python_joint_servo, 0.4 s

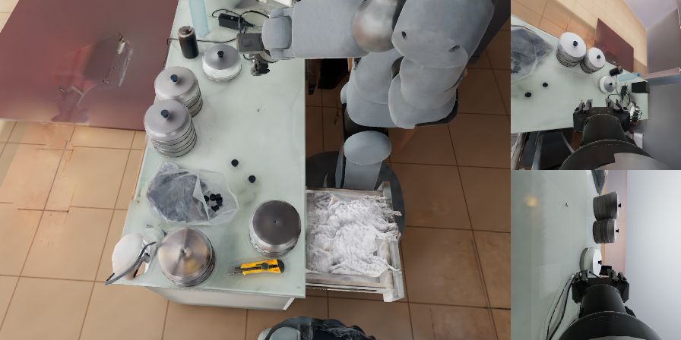R joints -118 55 42 128 -58 -6 -9, 380 -316 112, 92 9 -37, 37 3 93, 57. L joints 88 69 -58 -127 151 11 -11, 378 -26 320, 30 -50 -81, 12 -82 55, 41. Camera 315 693 1059, 3 -46 -89, -100 -7 0
right.servo_j([-2.065, 0.965, 0.739, 2.240, -1.004, -0.108, -0.150])
right.gripper.move(0.057)
left.servo_j([1.542, 1.206, -1.009, -2.218, 2.637, 0.199, -0.192])
left.gripper.move(0.041)

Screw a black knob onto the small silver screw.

finish()
